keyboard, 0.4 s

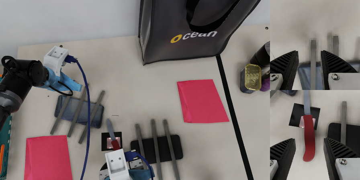R -48 673 4, -15 85 50, 96 1 27, 47. L -236 677 257, 8 97 25, 95 0 -31, 36. Camera 733, -1 94 33, 100 1 0

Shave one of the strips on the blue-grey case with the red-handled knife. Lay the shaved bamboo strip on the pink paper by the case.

R> a3 f11 w4 x6 L> d4 f8 w5 x1
